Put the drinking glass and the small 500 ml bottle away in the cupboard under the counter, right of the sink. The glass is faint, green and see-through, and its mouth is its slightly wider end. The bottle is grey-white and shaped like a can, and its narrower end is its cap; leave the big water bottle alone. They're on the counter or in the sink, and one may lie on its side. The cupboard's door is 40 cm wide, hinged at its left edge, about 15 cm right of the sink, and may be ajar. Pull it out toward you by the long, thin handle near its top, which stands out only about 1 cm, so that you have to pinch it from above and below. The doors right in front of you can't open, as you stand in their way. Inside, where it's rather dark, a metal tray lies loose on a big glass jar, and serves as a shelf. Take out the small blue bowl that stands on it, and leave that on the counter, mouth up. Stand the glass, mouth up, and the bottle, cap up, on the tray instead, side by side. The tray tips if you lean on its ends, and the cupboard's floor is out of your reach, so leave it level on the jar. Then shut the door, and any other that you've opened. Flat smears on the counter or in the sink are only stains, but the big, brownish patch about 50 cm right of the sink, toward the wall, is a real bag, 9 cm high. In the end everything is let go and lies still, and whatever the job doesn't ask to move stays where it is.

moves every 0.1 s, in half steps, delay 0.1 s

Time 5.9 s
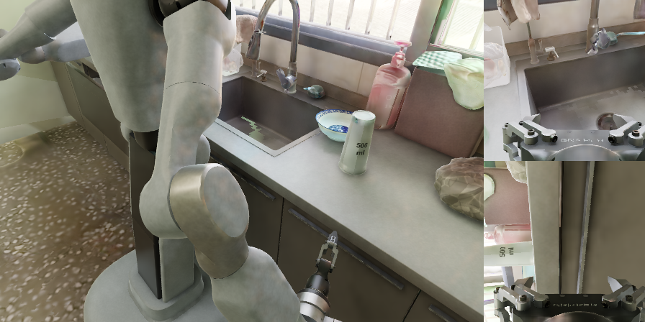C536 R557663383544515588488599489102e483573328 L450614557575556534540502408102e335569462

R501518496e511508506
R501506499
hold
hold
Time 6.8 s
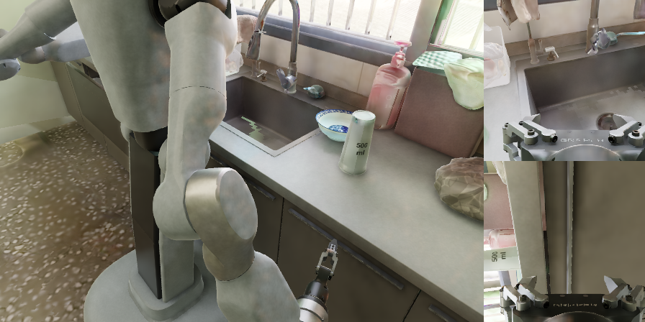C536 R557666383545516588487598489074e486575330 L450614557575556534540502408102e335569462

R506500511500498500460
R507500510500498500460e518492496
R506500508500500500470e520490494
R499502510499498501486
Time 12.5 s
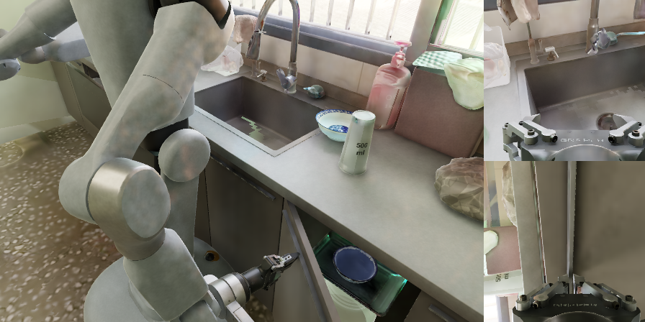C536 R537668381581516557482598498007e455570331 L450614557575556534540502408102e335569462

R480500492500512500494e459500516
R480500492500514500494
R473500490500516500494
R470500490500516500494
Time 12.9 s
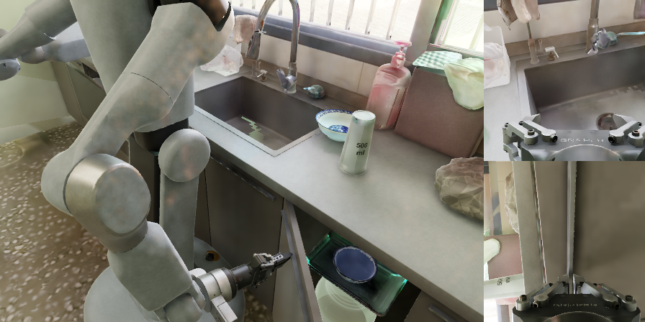C536 R532668381585516550482598500007e448570334 L450614557575556534540502408102e335569462

R479500493500510500494
R479500493500512500494
R476500493499514501494
R467500493500516503494
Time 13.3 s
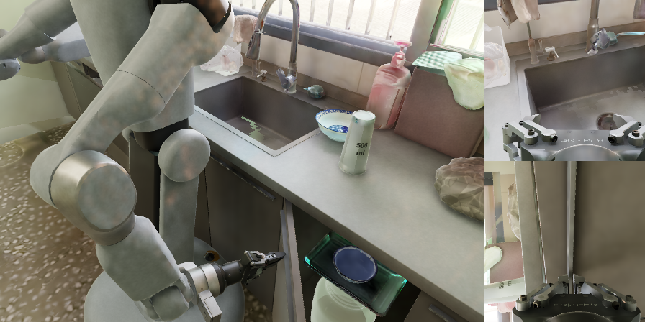C536 R528668381589516543482598502007e443570337 L450614557575556534540502408102e335569462

R466500495501516501494
R477500495500512500494
R477502497500512500494e494500503
R476502499500514500494e496500504
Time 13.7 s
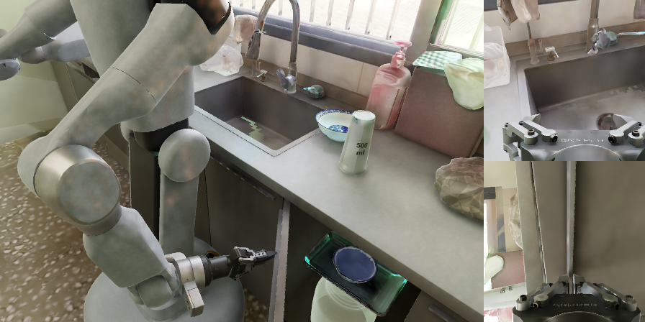C536 R523668381592516535481598505007e437569340 L450614557575556534540502408102e335569462

R469504503500514500494
R467504502499514501494
R476504499499510501494
R476504502500512503494
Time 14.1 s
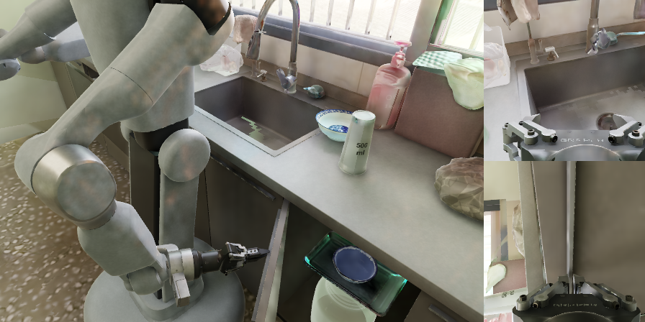C536 R518668383595515526482598506007e434570343 L450614557575556534540502408102e335569462

R473504504500514503494e496504507
R466504506501516501494e496506507
R466504509500514500494
R476506504499510501494
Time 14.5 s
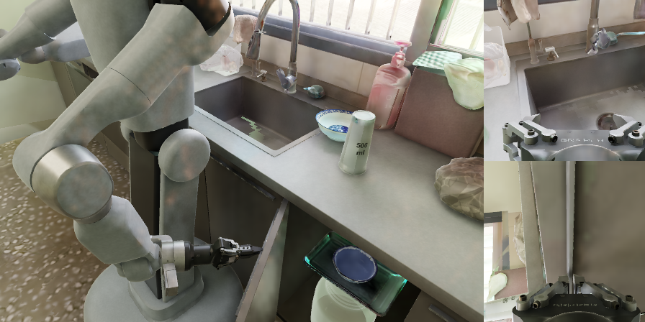C536 R514668384597515518483598509007e432571345 L450614557575556534540502408102e335569462

R480506503500508503494
R484506502500506503494e506504497
R484506502500506503494e510506496
R486506500499504501494
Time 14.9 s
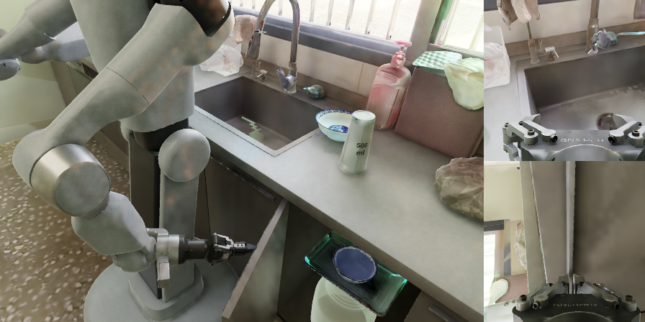C536 R511668385598516512483598510007e431572347 L450614557575556534540502408102e335569462

R490506499499502501532
R491506497499502501532
R494504500499500501526
R494504500500500503509
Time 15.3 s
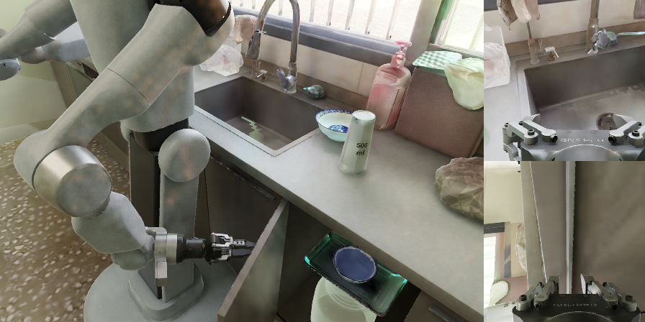C536 R510668385598515511483598510033e431572347 L450614557575556534540502408102e335569462

R496504501
R496504501
hold
hold
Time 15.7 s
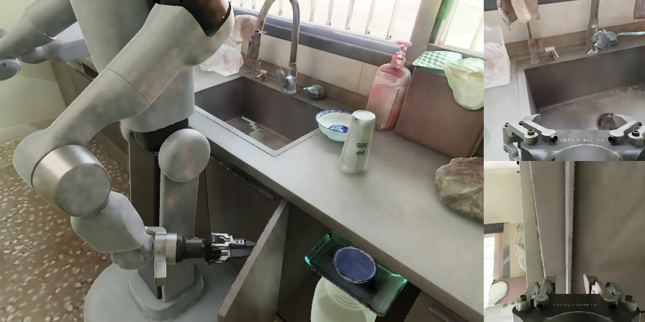C536 R510668385598516511483598510037e430571347 L450614557575556534540502408102e335569462

R482482510
R466464520
R475438512e493454473
R496420501e504442459
R507410499
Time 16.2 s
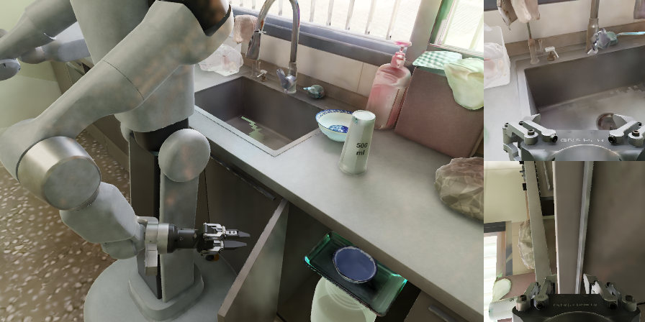C536 R506657387598517511482598509037e429563343 L450614557575556534540502408102e335569462

R504412499
R541418493494490497500
R578426487490480496500
R602426479486474492500
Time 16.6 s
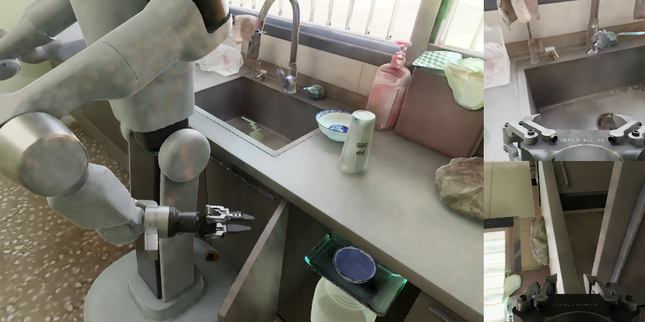C536 R510644386597517515482598506037e433551335 L450614557575556534540502408102e335569462

R599426482484472493500
R593430485482468493500
R590432488479466493500e590418451
R573444491479466493500e585422465
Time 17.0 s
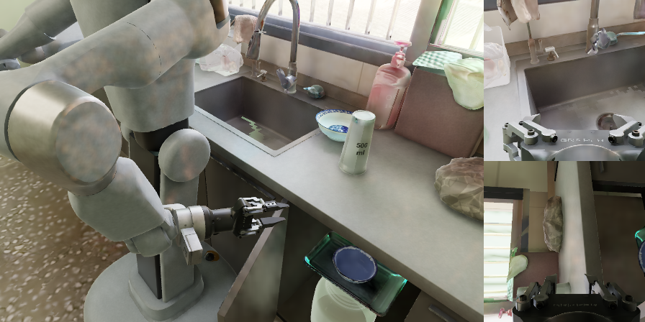C536 R531629382592517535487598488037e452536321 L450614557575556534540502408102e335569462

R561452492480466492500
R531476497487478496500
R511492500496492499500
hold
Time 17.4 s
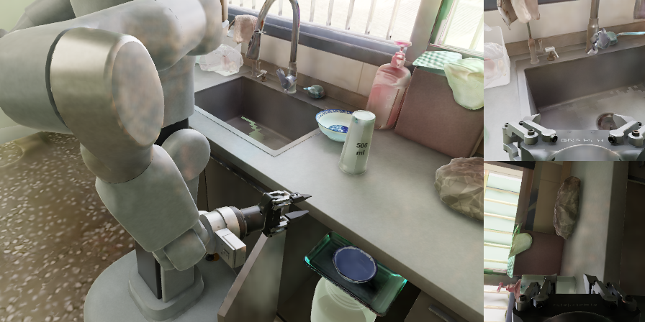C536 R539623381586517547493597478037e463526317 L450614557575556534540502408102e335569462

hold
hold
R503512506500498503500e504506499
R506548514496494510500e514524497
R507594527493488518500e531548494
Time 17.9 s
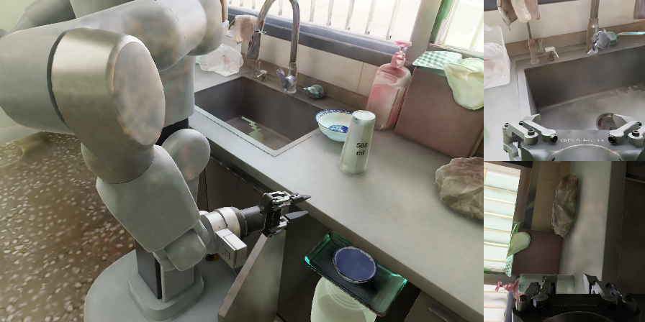C536 R539628382585521549490597477037e466530317 L450614557575556534540502408102e335569462

R510634535487482524500e547570495
R514660539482478527500e562582500
R523668534476474527500e574584505
R533668524470472524500e579580511
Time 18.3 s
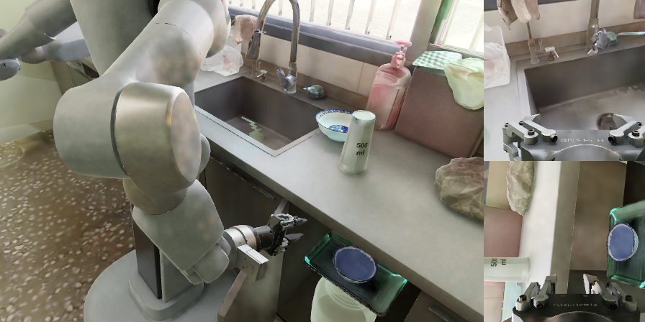C536 R540654389573540555477591465037e474540317 L450614557575556534540502408102e335569462

R544656507465474519500e582570516
R554634491465478516500e581558518
R556606480468482510500e571542519
R554574477473486504500e555530515
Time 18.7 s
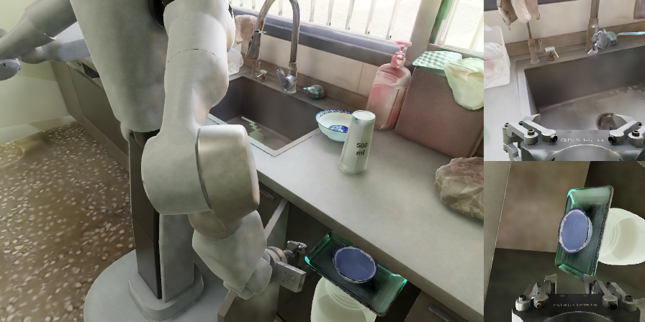C536 R550687389555565553473574438037e490553320 L450614557575556534540502408102e335569462

R534544483483492503500e534516511
R517516491493496501500e514506506
R503506497
hold
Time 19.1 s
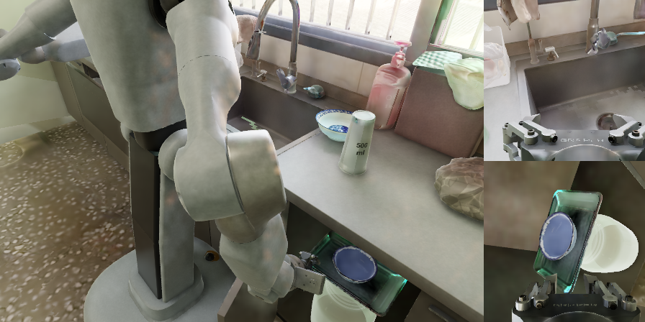C536 R553693387552569550474568432037e495556321 L450614557575556534540502408102e335569462

hold
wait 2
R511506500499500499500e497510503
R538524501494498492500e489536511
R571548505487498485500e479572527
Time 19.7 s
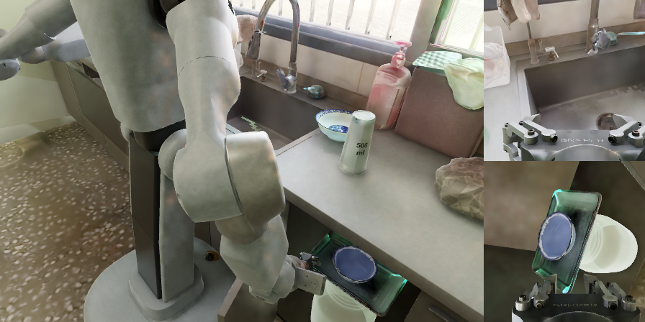C536 R556695387553569549477567430037e494561323 L450614557575556534540502408102e335569462

R595568512481500482500e478600545
R606580523479502482500e485616564
R606582537480502483500e496618578
R592574546482502487500e505606583
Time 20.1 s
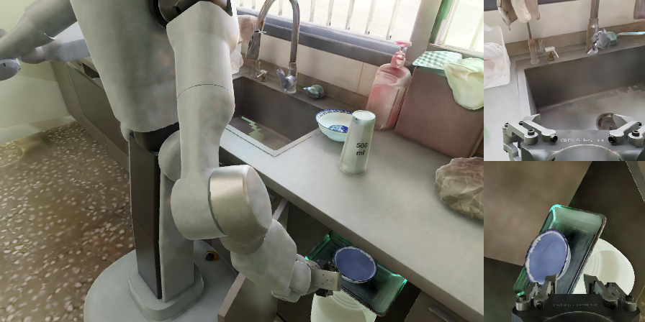C536 R573708390560569541485560421037e491577331 L450614557575556534540502408102e335569462

R571560545486502492500e509582576
R546536534493502496500e510552552
R519516515e506522523
R503506503
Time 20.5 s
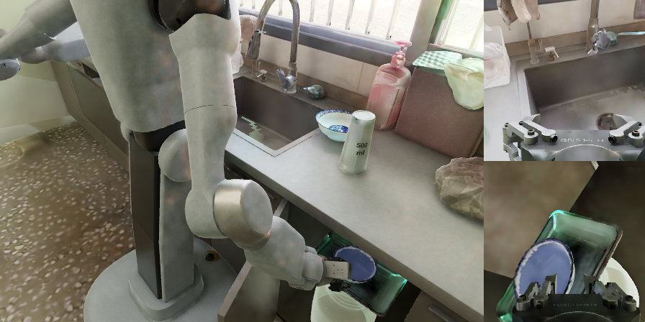C536 R586718398564569534487554417037e492591344 L450614557575556534540502408102e335569462

R497504500
R497502500
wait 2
R504508504
R511514506
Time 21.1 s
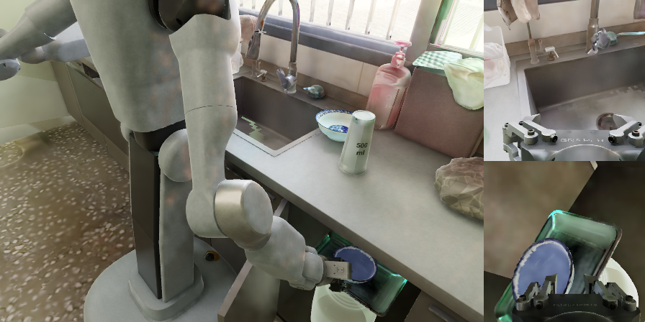C536 R585718398564569534487553416037e493592345 L450614557575556534540502408102e335569462

R517518508
R517518508
R516518507
R516518507
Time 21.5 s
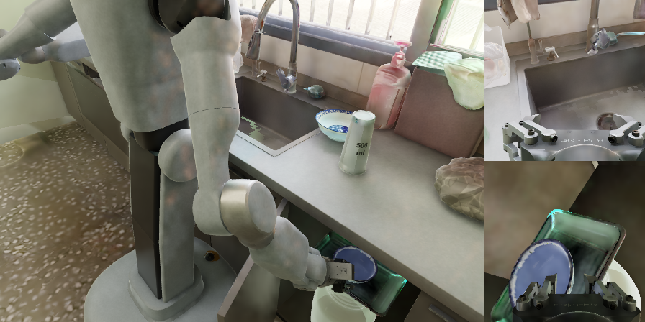C536 R588722399564569534487553416037e495595349 L450614557575556534540502408102e335569462

R514518506
R513516507
R511514506
R511514506
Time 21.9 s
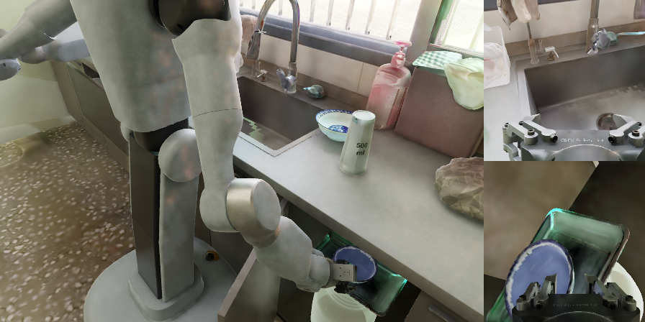C536 R591725400564569534487553416037e497598353 L450614557575556534540502408102e335569462

R507508504500500500463
R501504501500500500463
R500500500500500500474
R500500500500500500493
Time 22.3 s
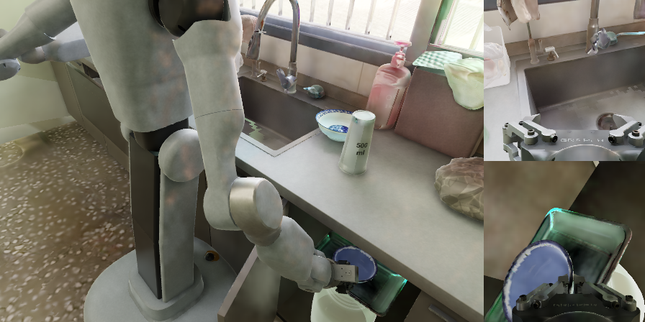C536 R592726401564569534487553416005e498599355 L450614557575556534540502408102e335569462

hold
hold
hold
R500490500
R500480500
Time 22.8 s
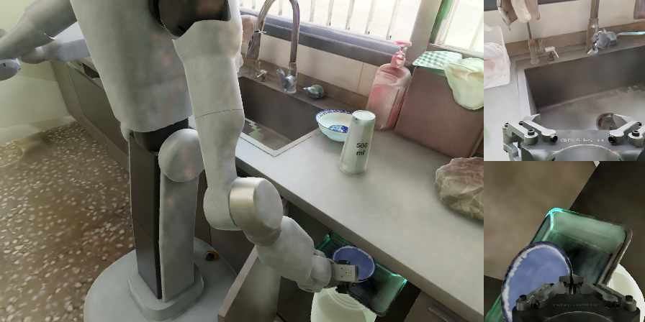C536 R592726401563569534487553416004e497598353 L450614557575556534540502408102e335569462

R491456492
R486436483
R477428452
R473430431501502496497
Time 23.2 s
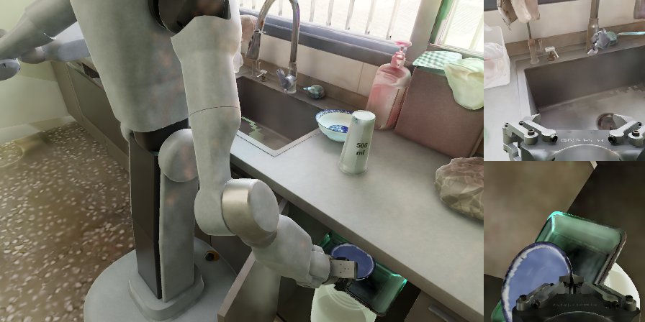C536 R588717397563570534486553416004e494591344 L450614557575556534540502408102e335569462

R472432414
R470432420501502496497
R474430418
R472430417503502497497
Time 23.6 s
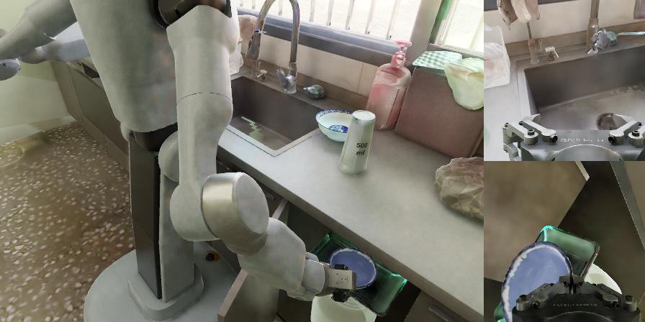C536 R582706381565569533486553417004e489579332 L450614557575556534540502408102e335569462

R472430417
R472430417500502497497
R472430417500504497497
R474428418
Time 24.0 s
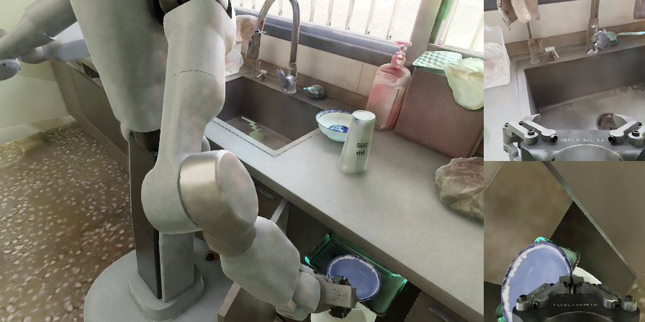C536 R575693364566568532484554417004e484563323 L450614557575556534540502408102e335569462

R474426418501502496497
R474426418500504494497
R474428418
R475426420500504497497
